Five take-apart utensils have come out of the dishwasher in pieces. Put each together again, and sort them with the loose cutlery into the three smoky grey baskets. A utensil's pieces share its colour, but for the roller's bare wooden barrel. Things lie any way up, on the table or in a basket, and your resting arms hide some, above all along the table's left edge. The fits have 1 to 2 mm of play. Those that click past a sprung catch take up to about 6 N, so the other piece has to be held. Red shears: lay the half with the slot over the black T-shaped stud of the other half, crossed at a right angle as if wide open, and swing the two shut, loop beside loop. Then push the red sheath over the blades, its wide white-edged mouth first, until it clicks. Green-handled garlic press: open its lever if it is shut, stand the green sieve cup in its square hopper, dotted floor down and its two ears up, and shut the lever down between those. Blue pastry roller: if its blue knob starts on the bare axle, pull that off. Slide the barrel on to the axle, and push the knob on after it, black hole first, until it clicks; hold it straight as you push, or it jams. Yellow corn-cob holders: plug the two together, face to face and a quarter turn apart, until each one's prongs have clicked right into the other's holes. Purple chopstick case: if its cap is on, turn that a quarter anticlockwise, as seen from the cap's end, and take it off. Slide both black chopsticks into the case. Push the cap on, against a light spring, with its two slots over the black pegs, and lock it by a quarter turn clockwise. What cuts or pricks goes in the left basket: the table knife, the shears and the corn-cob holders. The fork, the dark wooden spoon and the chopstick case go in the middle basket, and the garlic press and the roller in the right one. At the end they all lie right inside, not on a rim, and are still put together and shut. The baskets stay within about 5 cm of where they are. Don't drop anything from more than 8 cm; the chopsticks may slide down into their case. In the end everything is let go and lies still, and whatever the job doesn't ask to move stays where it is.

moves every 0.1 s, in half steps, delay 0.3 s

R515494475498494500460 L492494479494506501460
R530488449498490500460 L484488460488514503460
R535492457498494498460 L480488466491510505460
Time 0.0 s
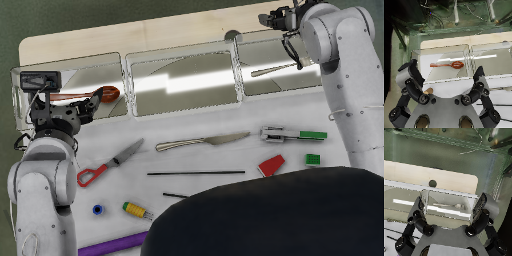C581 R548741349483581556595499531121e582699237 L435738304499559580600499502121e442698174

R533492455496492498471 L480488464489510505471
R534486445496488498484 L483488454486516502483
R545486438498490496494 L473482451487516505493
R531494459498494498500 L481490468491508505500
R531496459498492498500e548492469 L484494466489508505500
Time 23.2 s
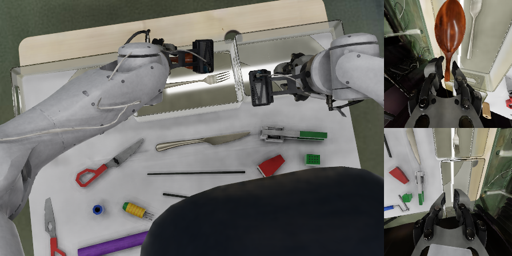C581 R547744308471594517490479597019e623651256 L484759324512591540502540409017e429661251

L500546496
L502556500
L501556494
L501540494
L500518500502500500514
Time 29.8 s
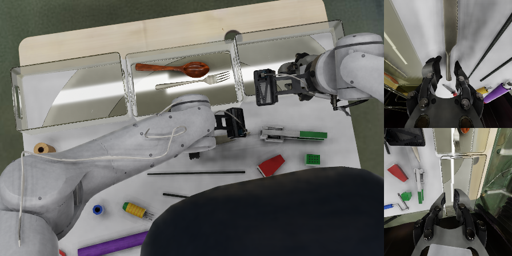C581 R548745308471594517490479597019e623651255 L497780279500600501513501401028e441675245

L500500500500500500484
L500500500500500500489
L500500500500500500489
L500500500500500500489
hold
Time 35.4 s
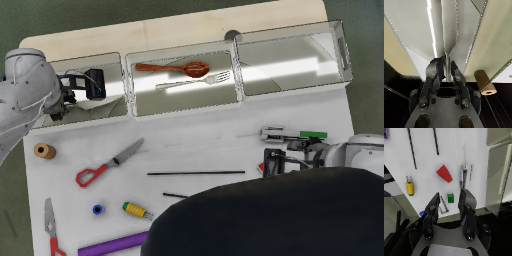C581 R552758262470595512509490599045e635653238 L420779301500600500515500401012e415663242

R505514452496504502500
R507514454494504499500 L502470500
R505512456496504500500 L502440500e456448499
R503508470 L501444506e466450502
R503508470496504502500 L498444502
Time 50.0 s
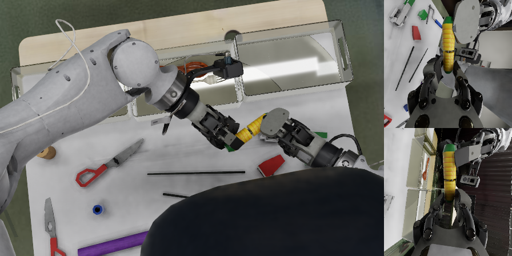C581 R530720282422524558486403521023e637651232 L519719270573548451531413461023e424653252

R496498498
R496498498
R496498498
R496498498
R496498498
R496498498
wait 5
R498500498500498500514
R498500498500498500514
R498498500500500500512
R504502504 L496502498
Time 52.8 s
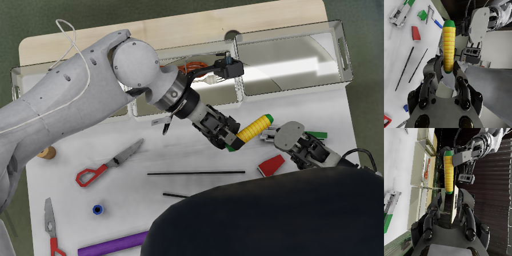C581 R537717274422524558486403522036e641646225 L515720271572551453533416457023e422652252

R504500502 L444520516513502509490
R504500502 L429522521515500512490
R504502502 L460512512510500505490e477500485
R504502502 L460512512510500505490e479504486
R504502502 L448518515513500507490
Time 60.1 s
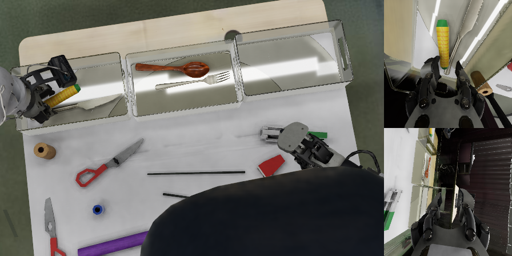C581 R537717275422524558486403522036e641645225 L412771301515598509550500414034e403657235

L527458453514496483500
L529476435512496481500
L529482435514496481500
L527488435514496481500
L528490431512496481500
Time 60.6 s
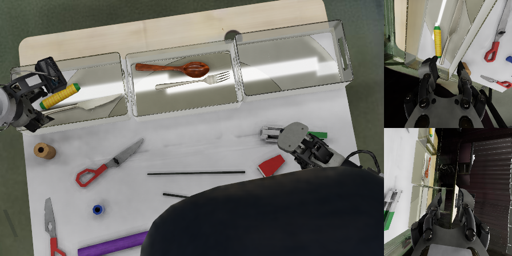C581 R537717275422524558486403522036e641645225 L418754290528594521553503415043e388646219

L515496457505498488500
L515500457505498488500e491500457
L526496448512496483500e490496447
L526502428512494481500
L515502455505498488500
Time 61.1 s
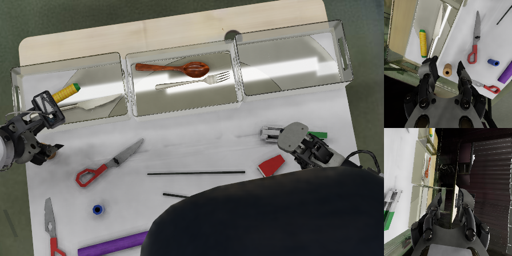C581 R537717275422524558486403522036e641645225 L424752279539587530555504417043e383642205

L515508455505498488500
L522508450512496483500
L524518424510496483500
L513512453505498490500
L515518455503498490500
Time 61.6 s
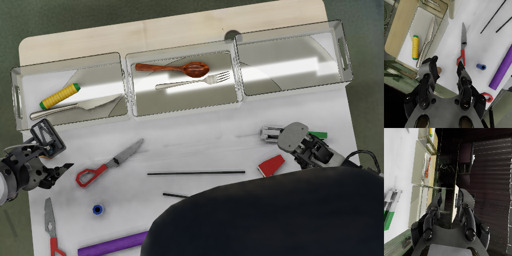C581 R537717275422524558486403522036e641645225 L430753264551576541559504420043e381642196

L521520452510498485500
L526532430508498483500
L513522457503498490500
L512522463503498492500
L513520469509498489500
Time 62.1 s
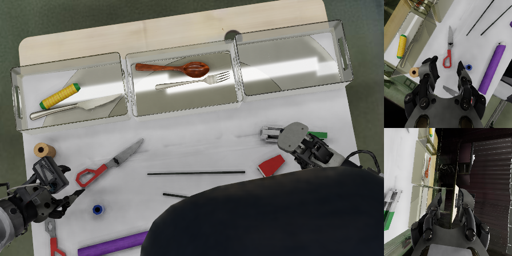C581 R537717275422524558486403522036e641645225 L435757252558566548561503421043e382643193

L515526455505500488500
L510522467503500492500
L508516479502500496500
L506512485502498496500
L506510485502498496500
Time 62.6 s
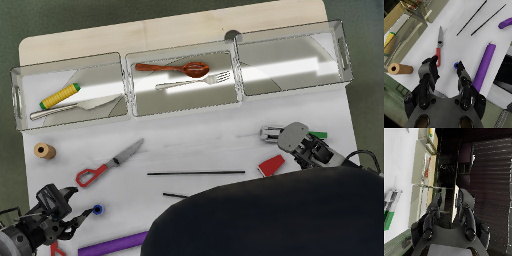C581 R537717275422524558486403522036e641645225 L439762243564558551562501422043e383649194

L503510486502500496500
L503510488
L503510490502500498500e505514490
L505508488502498496500e505514490
L503506492
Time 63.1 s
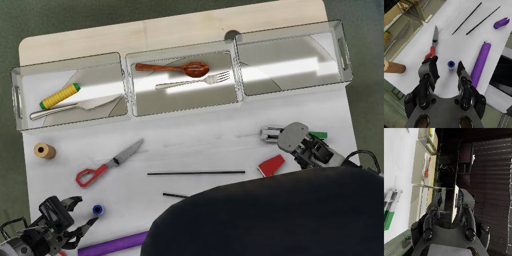C581 R537717275422524558486403522036e641645225 L440764240565555553563501422043e384652194

L500506498
hold
hold
hold
hold
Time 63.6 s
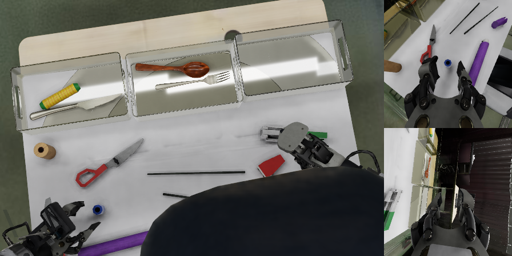C581 R537717275422524558486403522036e641645225 L441765238566553554563500422043e385655193

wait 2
L505518507500498500500
L509532509500494500500
L512530505
L510524503
L507522507
L505520507
L504516504
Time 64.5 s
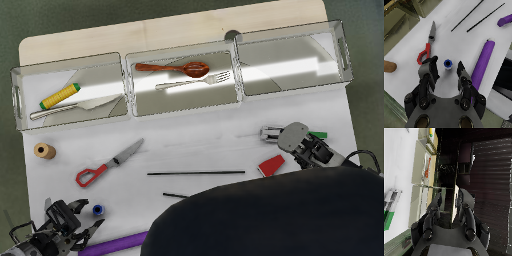C581 R537717275422524558486403522036e641645225 L443771239564553555565500424043e387659195

L504512502
L504510502
L504512504
L504514504
L504510502
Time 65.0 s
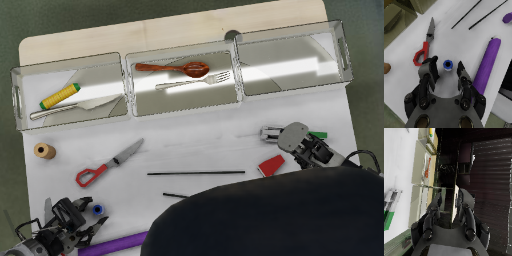C581 R537717275422524558486403522036e641645225 L444775241564553556565500424043e389663196

L502504500500498498460
L502500500500498498460
L500500500500500500470
L500500500500500500476
L500500500500500500476
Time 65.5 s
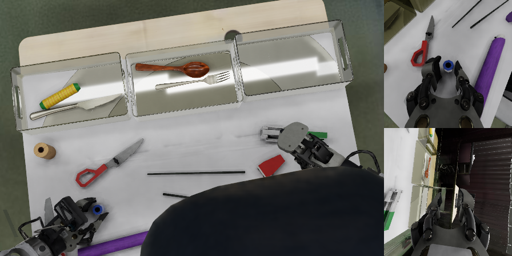C581 R537717275422524558486403522036e641645224 L445776241564552556566500425024e389664196

L500500500500500500476
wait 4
R504504496498498496500 L500470500498500502490
R509510493499496490500 L502440500
R508506497501498492500 L500446504
R508506497501498492500 L507464507489500511490
R509510495499498490500 L515472506476500520490
R513514491499496488500 L523472515474498519490
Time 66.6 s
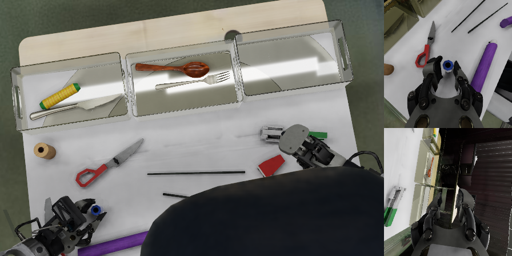C581 R539719273423529557480404522036e642643223 L445769241562556554566499425024e386657195

R515516490500494484500 L522486517472498521490
R517518490500496482500 L524492517474498521490
R517514492500496484500 L524494517476498520490
R517516492500496484500 L523496515474498519490
R517516492502496484500 L524496517474498521490
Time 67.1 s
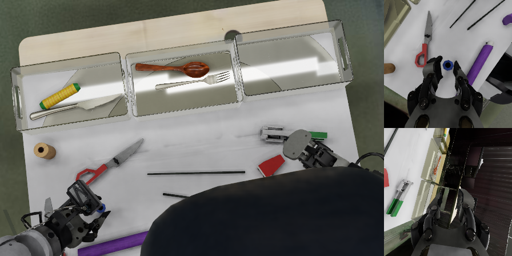C581 R543724271425540553467408522036e642641221 L449767242547580537568494427024e383650196

R517516490500496484500 L526496519476498521490
R519518490500496484500 L528496517476500521490
R517516490500494484500 L527498515475498523490
R517518490498494484500 L526498517475498523490e529540549
R515516492500494484500 L529498515476498521490e535542552
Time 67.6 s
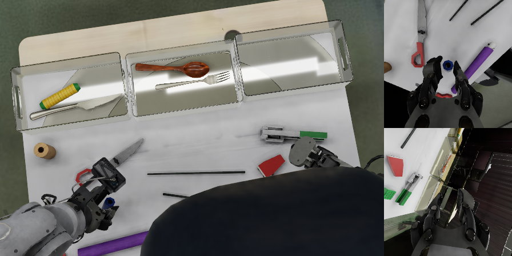C581 R547728268430550550454414521036e643639218 L452767243529594517572490431024e386654203

R515516492500494484500 L525500515475496523490
R515516490500494484500 L523500513475498523490
R517516490500494484500 L524500519477498524490
R517516490498492486500 L522502517477498526490
R517518490498492486500 L522502517477498526490
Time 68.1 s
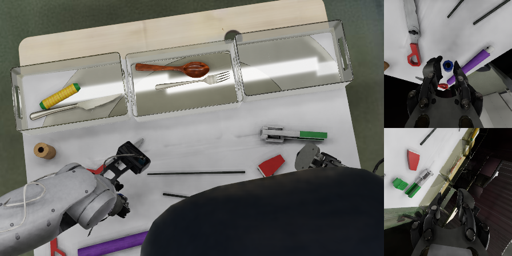C581 R552734265436563545438424519036e643637216 L458768245503599490576491436024e397664220

R517518492500494484500 L521502514477498528490
R515518490498494484500 L519504514477498528490
R515516490498492486500 L521508512477498528490
R515516490498492486500 L519512512477496528490e598504565
R517516492498492486500 L513528509484498518490e583500549
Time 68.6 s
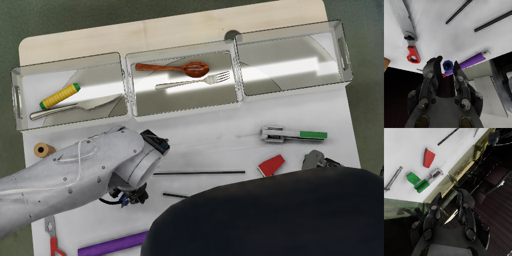C581 R557739261443572540427434516036e643636215 L463768248480593468579496439024e415670235

R511512491499494488500 L500536514495500512490
R511510495499496490500 L498534504497500508490
R502506496 L500518498
R505508494499496494500 L500516498e520490516
R509512493499494492500 L498518502e522486518
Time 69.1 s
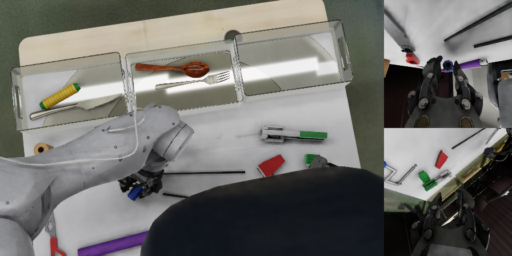C581 R561743259450579535419443513036e643636215 L465775249469586459581500441024e431672244

R507510493499494492500 L493516507
R504506496498496496500 L496508504
R502506496498496496500 L498502500500500500516
R506508497499496494500 L498502498498500500516e509486513
R507510495499496494500 L500500498498500500514e512482515
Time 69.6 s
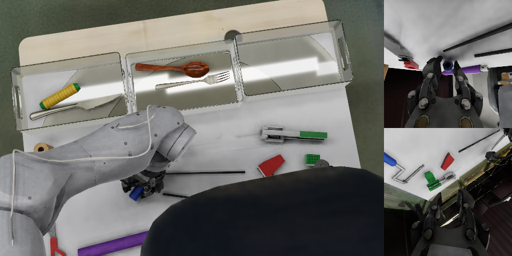C581 R563745258453582533416447511036e643636216 L465778250469586459581501441024e435672246

R507510495499496494500 L495498508
R505506494498496496500 L495498506
hold
hold
hold
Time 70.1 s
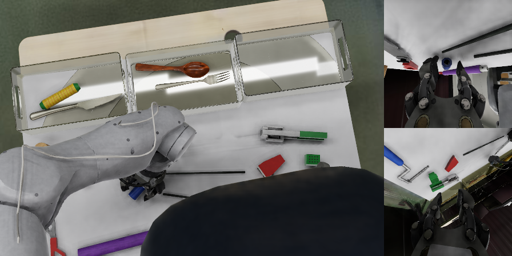C581 R564747257456585530413452509036e643637216 L466778249469585458581500441040e436670248

hold
R507510495499496494500
R515518490495492487500
R513518489495492487500 L504472504
R511514493497492488500 L507442509
R507510493497494492500 L509446513e491452527
R505510494497494494500 L505446511504498500516e489446527
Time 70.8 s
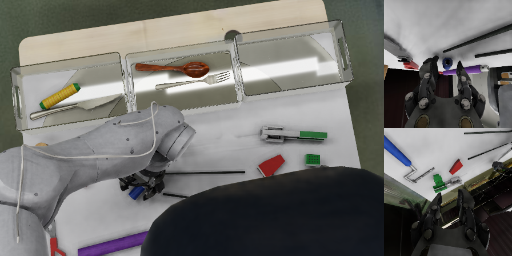C581 R568750255462589526409460506036e643637217 L466775249469585458581500441040e434667249

R509512495497494492500 L497434510506496503516
R509512495499494492500 L501426508506496501510
R504506496498496496500 L501452506
R505510492497494494500 L485460512510488501500e473450507
R511514493497492492500 L462454516516478502500e450438501
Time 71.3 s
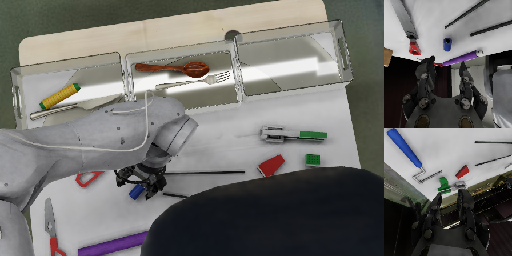C581 R570753253468592522406467502036e643639219 L467759251470586459582502443055e428655253

R507512495497494494500 L457456522514482503500
R511512493497494492500 L452472519514480502500
R511514491495492489500 L443482522518476500500
R507512493497494492500 L452488519514480502500
R507512495497492494500 L453490521514478502500
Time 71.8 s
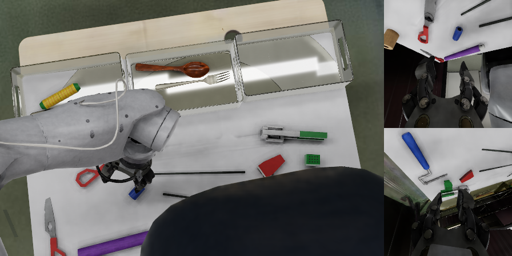C581 R574756251474595517403474497036e642640220 L458751255475591466591509459055e417645251

R511516489495490489500 L445490524518472500500
R509512495497494492500 L456492517512480499500
R505512492497494494500 L460492516512480499500
R513518489493492489500 L449492523518472498500
R515520488493490489500 L433494527520464498500
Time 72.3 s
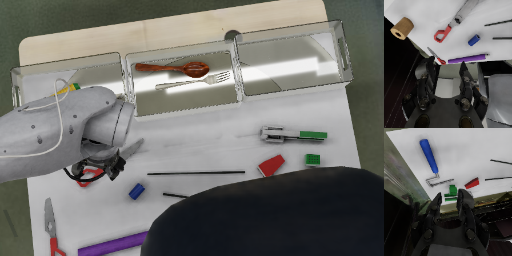C581 R576759249480597512402481492036e642642222 L446749260480594472596514477055e404641243

R513518489495488489500 L435496525518464498500
R513518489493490489500 L435500523517466496500
R509516491493492489500 L433502523517466496500
R504510496497494494500 L456504513510478497500
R504508498498494496500 L456506513508480497500
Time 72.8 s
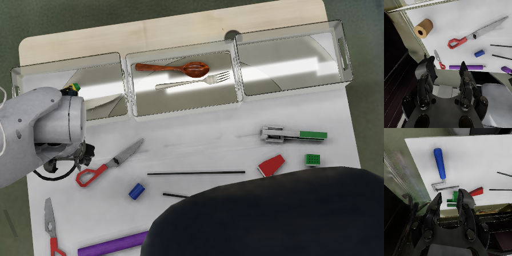C581 R581764246490599505402491485036e641645225 L431748267489598484599512508055e394640231

R508510497497494494500 L447508520513474495500
R506508499497494494500 L448506518510476497500
R502506500498494496500 L460514512506480497500
R502506500 L466520514508482497500
R504506498500498498500 L465520510506482497500
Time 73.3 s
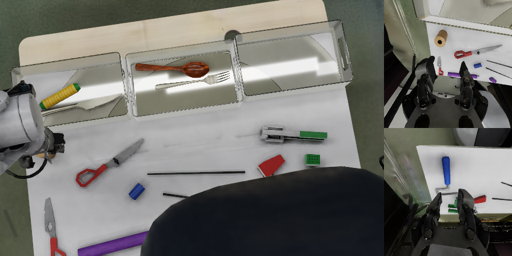C581 R583766244496600501402497480036e639646229 L419749271495600493595507530055e388640221

R502504500500498498500 L475514505504486496500
R500502500498498498500e492496521 L486516502504490498500
R500502500e491494525 L494520499502494500500
R502502504500496498500 L498520498
R502502504 L500516500500496498500
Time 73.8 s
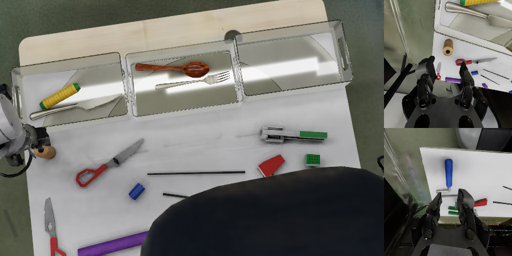C581 R584768243498600500402498479036e638647232 L412753274498600499591502542055e387642218

L502514502
R502502500500498498500 L498516500502496500500
R502502500e489494527 L500516500
R500502498e489490531 L500510498
R499500506 L502504502
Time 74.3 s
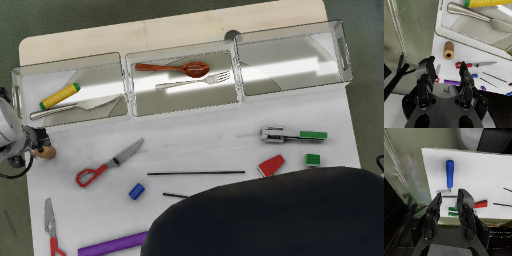C581 R585768243500600500403500477036e637646236 L412757275499600500589501545055e387644218

R497500506
hold
hold
hold
R496518502498500498500 L500522500500502498500
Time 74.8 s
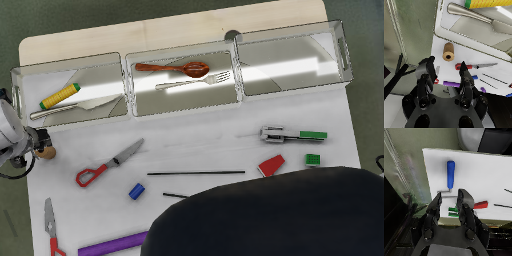C581 R585769243501600499403501477036e635646241 L412759275499600500589501545055e388646219

R496534502496502496500 L502538498500504498500
R496532500 L501534494
R496526498e476510538 L501528494
R498524498e476506536 L498524498
R500520502 L500522496498502500500
R500516502 L500518498
R498512498 L498514498
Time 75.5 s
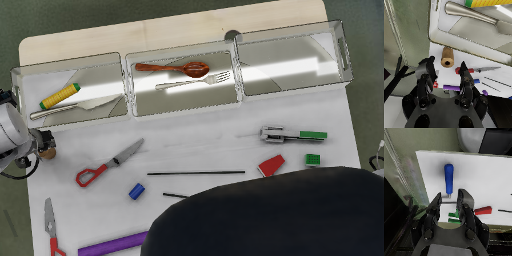C581 R584776243502600498403502478036e631649246 L412766275500600500590500544055e390649220

R498512500 L498514498
R498514500e486506517 L498516498
R500514498e486506519 L500516496
R500510500 L500512496
R500504502498500500464 L500506498500500500460
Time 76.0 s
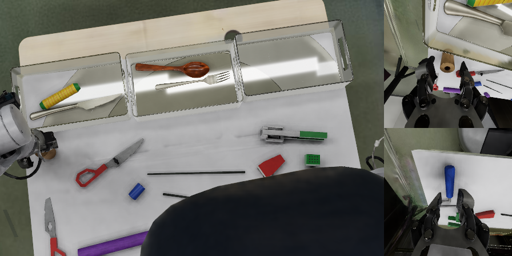C581 R584779243502600498402502478036e628651249 L412770275500600500590500543055e391651222

R500500500498500500464 L498502498500500500460
R500500500500500500478 L498502498500500500460
R498500500500500500483 L498500498500500500464
R498500500500500500483 L498500498500500500464
R500500500500500500483 L498502498500500500464
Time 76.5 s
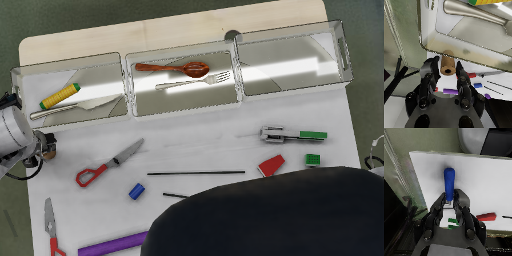C581 R584780243502600497403502478018e627650251 L412771274500600500590500543036e391651222

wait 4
R498466500 L500466498
R498434500 L502434498
R471416511493498509490 L536424506503496490490
R447414520486496517490 L572430504506492481490
R436432533486496519490e494452517 L582452501506492479490
R438452530486496517490e483466528 L574472500506492481490
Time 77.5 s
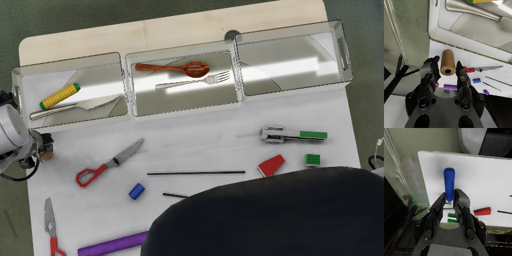C581 R583770242501600493403499476018e629645250 L415762274503600500589498545036e389648219

R443460528486492515490 L571482496504492482490
R466476520493494509490 L543490495501496490490
R463480522495496510490 L542488499501496490490
R450478515486496515490 L559484498502492484490
R439474526486494517490 L573480496504492480490e500518486
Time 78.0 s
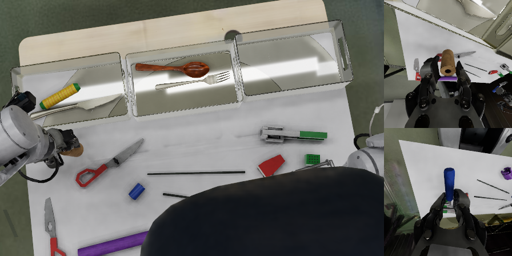C581 R569758247488597481405483473018e628637253 L433754274519598505585481550036e386646215

R466484520493496509490 L545488497503496488490e499514488
R464490516491494511490 L545490495501496488490
R450490513484494514490 L559484498502492484490
R441490524486494517490 L573480496502492480490
R464496512493496509490 L547488497501496488490
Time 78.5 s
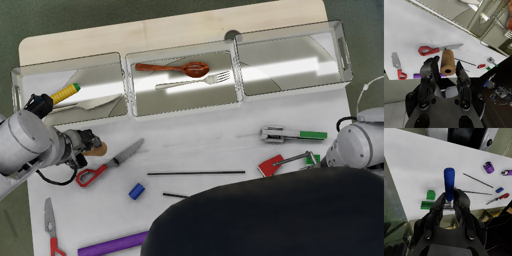C581 R557753250477592468409468473018e623636258 L446750274530595509578470555036e387649213

R464500512491496509490 L547490497499498488490
R451500511486496515490 L563484499502494484490
R442500520486496519490 L577480496502494480490
R465502510491496511490 L547488495501498488490
R464506512491496509490 L545488497501496488490
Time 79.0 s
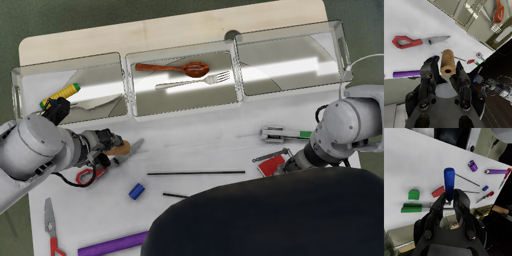C581 R544751255466583456416452475018e616639264 L463746273544589513568457559036e388652213

R449504511486496515490 L561482498500494482490
R440508518486496519490 L577480494500494480490
R463506508491496511490 L547488497501496488490
R469508509493496509490 L543488495499498488490e509522495
R461506508491496513490 L544488499499496488490e511526495
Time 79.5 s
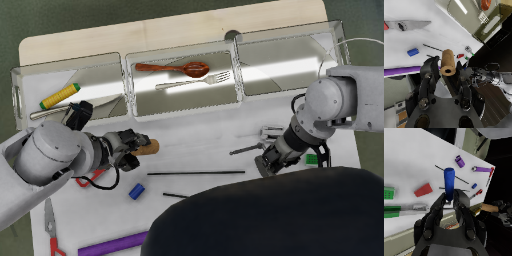C581 R532752258458573447423440478018e607645269 L477742273555582516559448562036e389656213

R461508510491498511490 L549488495499496488490
R469508507491498507490 L541490496501498490490
R477506504493498505490 L528490497501500492490
R479504504495498506490 L522492498501500492490
R482502502495500506490 L520494498501498494490
